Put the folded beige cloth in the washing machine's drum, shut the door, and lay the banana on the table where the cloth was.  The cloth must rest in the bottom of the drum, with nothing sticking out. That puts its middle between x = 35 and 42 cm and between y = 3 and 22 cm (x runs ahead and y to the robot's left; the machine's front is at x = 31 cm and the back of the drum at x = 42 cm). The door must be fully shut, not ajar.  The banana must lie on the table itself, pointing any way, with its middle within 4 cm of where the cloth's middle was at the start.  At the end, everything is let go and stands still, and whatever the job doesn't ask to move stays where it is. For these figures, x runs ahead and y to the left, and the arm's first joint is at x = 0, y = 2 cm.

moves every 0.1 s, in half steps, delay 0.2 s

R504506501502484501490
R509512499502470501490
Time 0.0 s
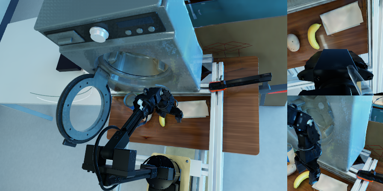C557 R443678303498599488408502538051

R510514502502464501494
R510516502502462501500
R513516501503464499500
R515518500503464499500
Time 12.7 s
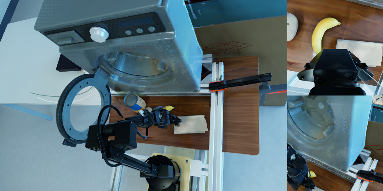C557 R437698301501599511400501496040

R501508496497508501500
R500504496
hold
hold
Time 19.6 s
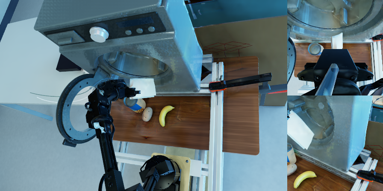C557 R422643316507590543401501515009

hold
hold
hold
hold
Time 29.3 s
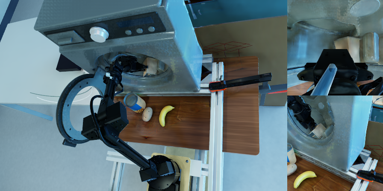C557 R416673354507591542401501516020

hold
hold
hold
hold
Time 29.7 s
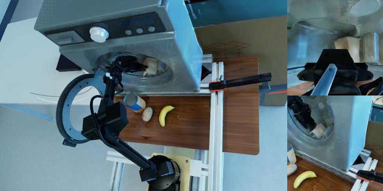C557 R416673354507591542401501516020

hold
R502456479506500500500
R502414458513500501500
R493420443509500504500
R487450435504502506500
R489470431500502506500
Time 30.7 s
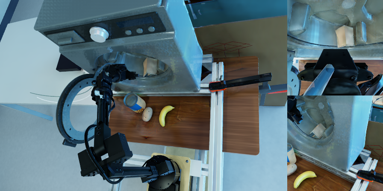C557 R413657338504588547401495517020

R485472457
R474456451497502507500
R459434436496504511500
R444412436499500514500
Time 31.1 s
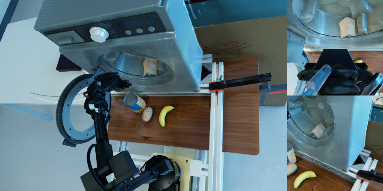C557 R410651328500589546402491518020

R438402445500500515500
R438404449499500514500
R438406449499498514500
R439406448499500514500
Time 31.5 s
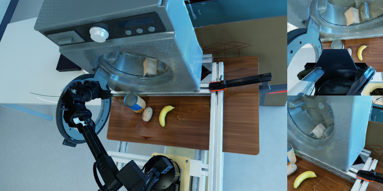C557 R401638317496591542403486522020

R440404446499500514500
R463442468499498508500
R486482492
R499504502
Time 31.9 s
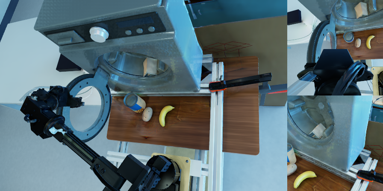C557 R389616305486590541406475522020

hold
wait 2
R473496513501502498500
R445490523501506498500
R431490526499506497500
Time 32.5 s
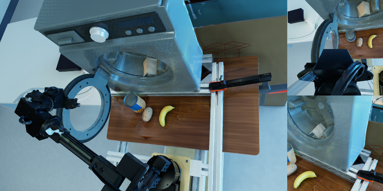C557 R387615304485590540406475522020

R455494514
R455496516501502498500
R444496523501504498500
R428502525499504497500
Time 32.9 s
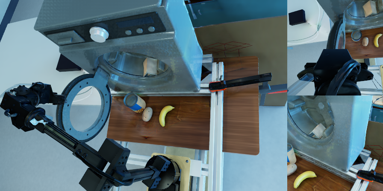C557 R376614309488591540407476526020

R455502516
R464518514497504492500
R462532515494510489500
R470552510489510485500
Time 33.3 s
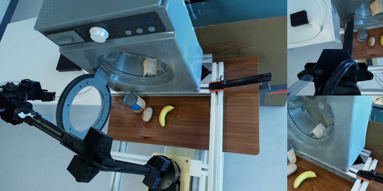C557 R366614313491592539407478530020

R488560502488508482500
R527542485492508488500
R553528470497506492500
R539510477
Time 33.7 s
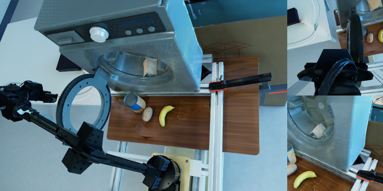C557 R361622315500594534408487537020

R546496477502504501500
R560498474503506503500
R562496475503506503500
R562494486504506501500
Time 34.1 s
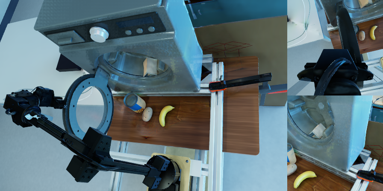C557 R370627309506595531409492540020

R571498494504508501500
R566498496504506501500
R567496505504506501500
R569496510506506502500
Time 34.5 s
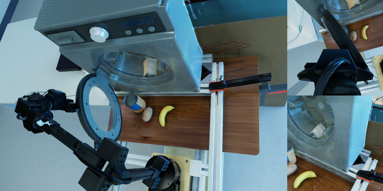C557 R382627306506595532411491545020

R565498511504506501500
R563498519504504501500
R566498529504504501500
R561498526503508503500
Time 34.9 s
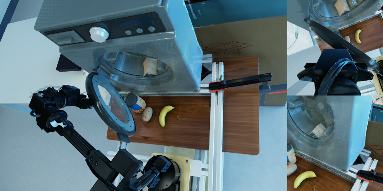C557 R394627308507594534413489548020

R556498531503508503500
R555498541503504503500
R551500540504506501500
R542500536504508501500
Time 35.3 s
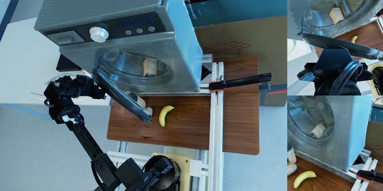C557 R406626315506594535415487551020

R529500535
R525500534504504501500
R520500530
R516498524
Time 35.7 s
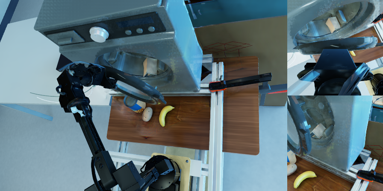C557 R413627321507593536417486554020

R512498518
R509498516502502501500
R507498516
R504498517
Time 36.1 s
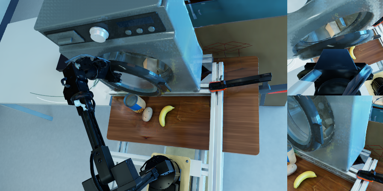C557 R416627325508593536418485555020

R504498517
R506498517
R505498515
R503498510
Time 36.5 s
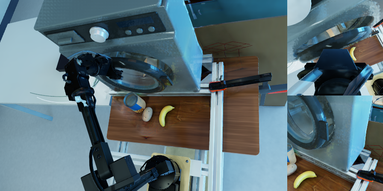C557 R417627327508593536419485556020

R501498507
R500498504
R500498504
R500498504
R500498504
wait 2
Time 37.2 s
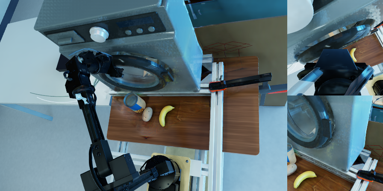C557 R418627329508593536418485556020

hold
R500498504
R501500509
R502500512
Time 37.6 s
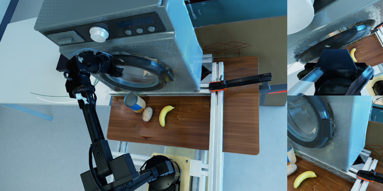C557 R418627329507593536418485555020

R500500500
R500500500500500500500
R500500500
R501500498
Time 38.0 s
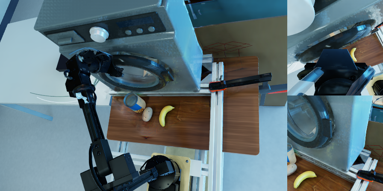C557 R418627329507593536418485555020

R501500496
R501500496
R501500496
R502522475498504499531
R502542453494506498531
R503552443493506497519
R501536455494504498500
R508544469494506498500
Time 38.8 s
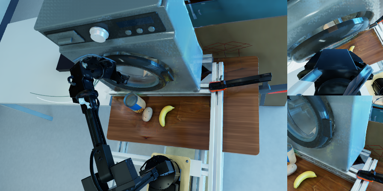C557 R418632324507594534419486557049

R512560477494508498500
R515572474491508496500
R511550478493506495500
R515550484493506497500
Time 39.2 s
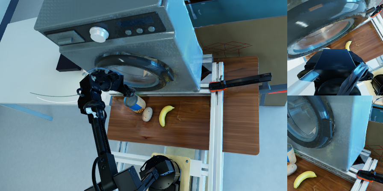C557 R419642319509595530422488561050

R514562491494506498500
R518576488491508496500
R515556489491508496500
R517558490491508496500
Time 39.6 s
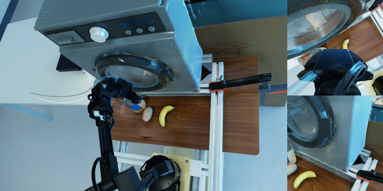C557 R421652318510595528423490563050

R518566492493508497500
R522580487487508495500
R516558487489506496500
R513556488491506496500
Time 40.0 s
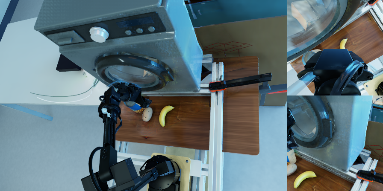C557 R423664318512596524426493567050

R514568493493508497500
R517576490488508497500
R513558488489506496500
R509548488493504497500
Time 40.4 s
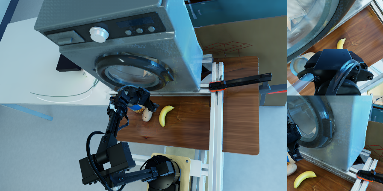C557 R425676318514597519429496570050

R506544491
R507542488
R506534490
R506528490
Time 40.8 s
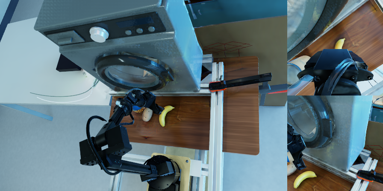C557 R426686318515597517430498572050

R506522490
R504518491
R504516491
R504516491
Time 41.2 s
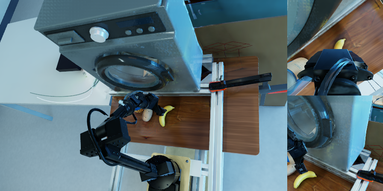C557 R427690318515597517430499572050

R504516491
R504518489497502497500
R504512491
R504506491
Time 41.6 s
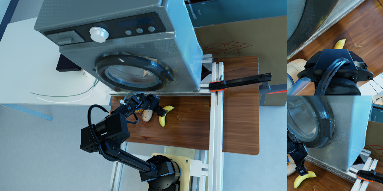C557 R427693318515597517431499572050

R503502493
R502504490
R502504490
R501502492
R501502492
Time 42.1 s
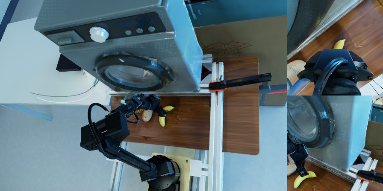C557 R427694318516597516431499572050

R501502496
hold
hold
hold
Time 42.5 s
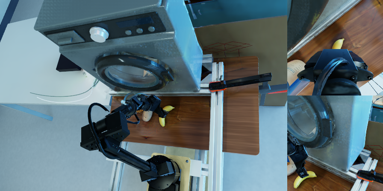C557 R427694317516597516431500573050

R502514501
R505524504
R506528502
R504516501
R502512501
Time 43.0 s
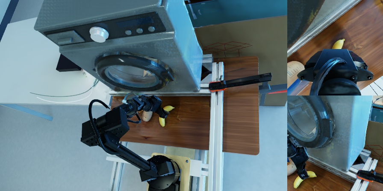C557 R428697317517597516431501572050

R503512503
R504514501
R503514503
R503512503
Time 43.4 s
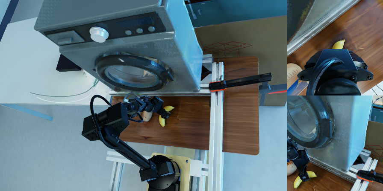C557 R428700318517597515431501572050

R503512503
R503510503
R501506503
R500502504
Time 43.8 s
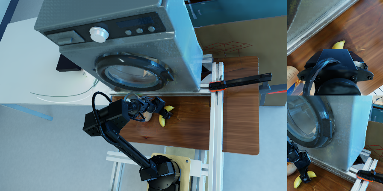C557 R429703318517597515431501572050

R500500504
R499500504
hold
R500500504
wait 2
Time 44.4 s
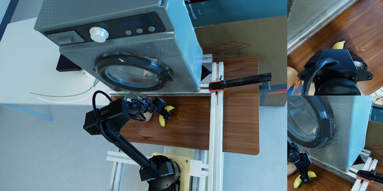C557 R429703318517597515431501572050

hold
hold
R499500502500500500460
R500498500500500500460
R500500500500500500464
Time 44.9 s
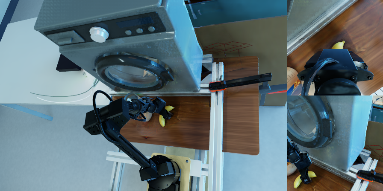C557 R429703318517597515431501573044

R500500500500502500477
R500498500500500500477
R500500500500500500477
hold
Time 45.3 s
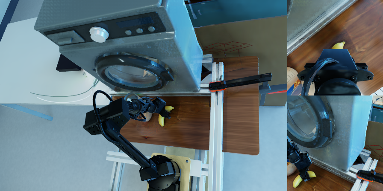C557 R429703318517597515431501573023

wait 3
R497462490
R494422483
R522426489
R551456492
R554476489
R557490493
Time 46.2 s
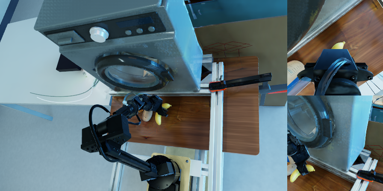C557 R431692316517597516430500572023

R566500496
R564504496
R553518502
R544528509
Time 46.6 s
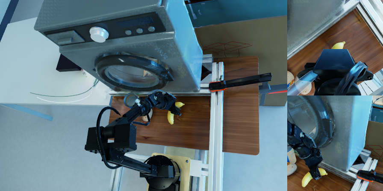C557 R444691315517597515431501572023

R536532506
R523520507
R512518509
R506520511
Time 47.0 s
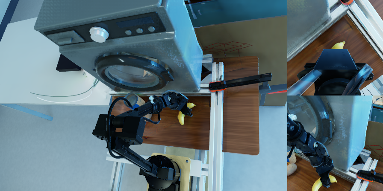C557 R452696315517598514433501574023

R504522510
R503516510
R501512509
R503510508
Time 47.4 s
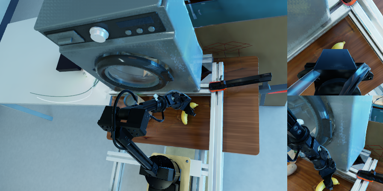C557 R453700316517598514431502573023

R503512508
R503512508
R501510507
R501504507
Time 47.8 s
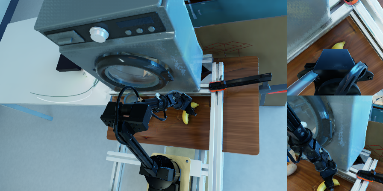C557 R454702317517598514431502573023

R501500507
R500500504
R501500503
R500500504
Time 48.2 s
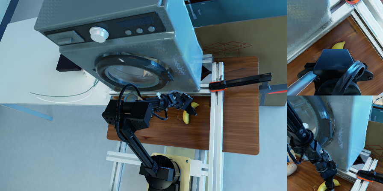C557 R454703317517598514431502573023

hold
R500498504
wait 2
R500500500500500500514
R500500500500500500514
